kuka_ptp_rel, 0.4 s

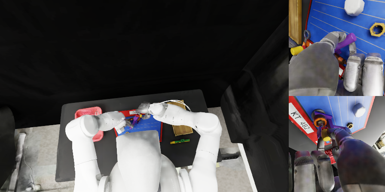R joints 91 -28 -23 81 -97 0 1, 456 -8 128, -7 16 -99, -85 -52 -2, 15, tips -46 -83 193, -43 -106 194, -26 -77 96, -8 -80 90, 10 -87 79. L joints 111 -12 -68 83 16 -7 -19, 395 71 61, -42 -57 -71, 42 57 -71, 15, tips -44 84 190, -44 108 192, -25 79 99, -6 81 93, 14 87 83. Camera 62 -8 1295, 43 -3 -90, -9 -100 -1

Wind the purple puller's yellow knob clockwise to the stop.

R: PTP_REL {A1 0.06, A2 0.02, A3 0.02, A4 0.17, A5 0.05, A6 0.06, A7 -0.14}
R: GRIP(0.0)
L: GRIP(0.0)
